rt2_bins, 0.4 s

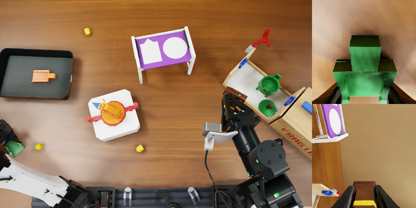R 243 -167 249, 95 28 -13, 15 -6 99, 24. L 170 504 14, -17 -18 -97, 71 -70 0, 46. Camera 29 22 903, 30 0 -95, -1 -100 0

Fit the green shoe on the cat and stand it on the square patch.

0 128 128 128 128 128 128 236 132 132 149 132 124 128 164
